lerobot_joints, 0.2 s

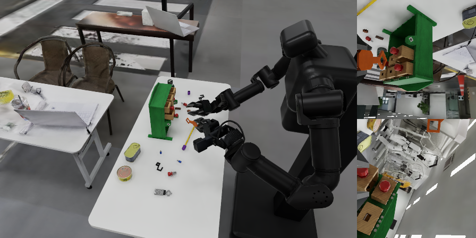R joints -15 -23 47 -77 4 -28 -17, 504 -11 191, 80 57 21, 43 -78 46, 32. L joints 18 39 4 -128 134 19 34, 428 168 271, 72 -61 -34, 26 -22 94, 25. Camera 330 950 1042, 17 -70 -69, -97 -24 0
{"right_j1.pos": -15.3, "right_j2.pos": -23.3, "right_j3.pos": 47.1, "right_j4.pos": -76.7, "right_j5.pos": 4.2, "right_j6.pos": -27.5, "right_j7.pos": -17.1, "right_grip.pos": 30, "left_j1.pos": 17.8, "left_j2.pos": 38.6, "left_j3.pos": 4.1, "left_j4.pos": -128.0, "left_j5.pos": 134.0, "left_j6.pos": 19.1, "left_j7.pos": 34.3, "left_grip.pos": 24}

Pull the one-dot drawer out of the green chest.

{"right_j1.pos": -11.7, "right_j2.pos": -20.7, "right_j3.pos": 45.8, "right_j4.pos": -83.8, "right_j5.pos": 0.7, "right_j6.pos": -16.6, "right_j7.pos": -19.9, "right_grip.pos": 30, "left_j1.pos": 17.8, "left_j2.pos": 38.6, "left_j3.pos": 4.2, "left_j4.pos": -128.0, "left_j5.pos": 134.0, "left_j6.pos": 19.1, "left_j7.pos": 34.3, "left_grip.pos": 0}
